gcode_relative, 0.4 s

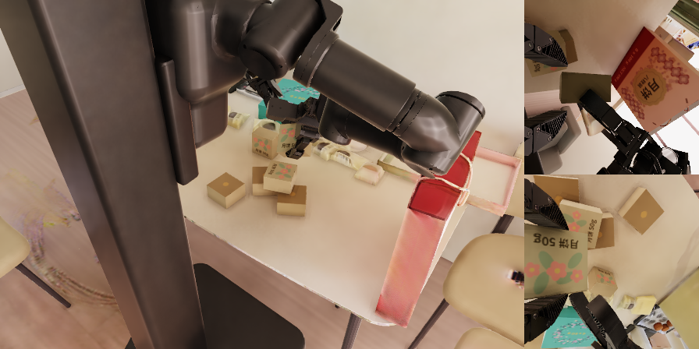R 301 -65 221, 31 57 -76, 72 38 58, 86. L 342 -3 236, -52 -78 -35, -65 10 75, 64. Camera -519 -587 905, 61 47 -65, 61 -79 0

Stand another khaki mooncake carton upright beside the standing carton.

T1 G91 G1 X0.0 Y0.0 Z0.0 A0.0 B0.0 C0.0 S83.0
T2 G91 G1 X-12.1 Y-20.1 Z-6.7 A-0.6 B-0.3 C-0.5 S64.8
